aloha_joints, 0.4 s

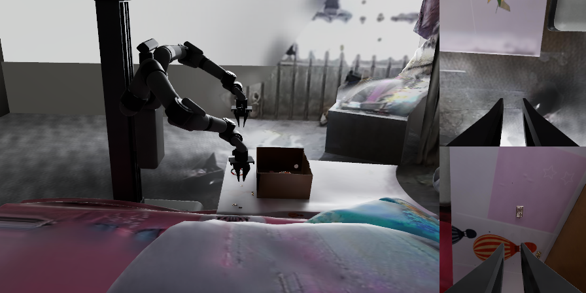R joints -56 42 -78 -107 -13 42 -61, 404 -110 47, 1 -1 -100, 97 25 0, 18. L joints -70 75 -75 -116 2 32 -65, 382 280 171, 0 0 -100, -100 -2 0, 21. Camera 485 -1816 819, -10 93 -34, 99 10 0
[-1.220, 1.301, -1.315, -2.025, 0.041, 0.553, -1.133, 0.23, -0.981, 0.730, -1.362, -1.859, -0.228, 0.735, -1.065, 0.20]

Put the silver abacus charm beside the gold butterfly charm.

[-1.220, 1.301, -1.315, -2.025, 0.041, 0.553, -1.133, 0.23, -0.924, 0.618, -1.356, -1.808, -0.234, 0.834, -1.038, 0.20]
